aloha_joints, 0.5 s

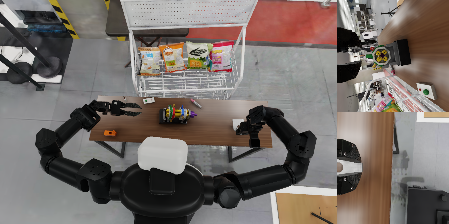R joints 67 -108 -44 -91 59 -57 22, 342 -450 76, -1 0 -100, -6 100 0, 20. L joints -56 69 -84 -87 -128 27 52, 425 175 189, 9 -93 -36, 98 2 19, 23. Camera 4 -26 1327, 35 2 -94, 5 -100 -1
[-0.975, 1.197, -1.462, -1.521, -2.240, 0.479, 0.915, 0.23, 1.168, -1.883, -0.767, -1.597, 1.037, -0.992, 0.378, 0.20]

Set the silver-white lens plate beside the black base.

[-0.975, 1.197, -1.462, -1.521, -2.240, 0.479, 0.915, 0.23, 1.146, -1.848, -0.774, -1.806, 0.912, -0.935, 0.585, 0.00]
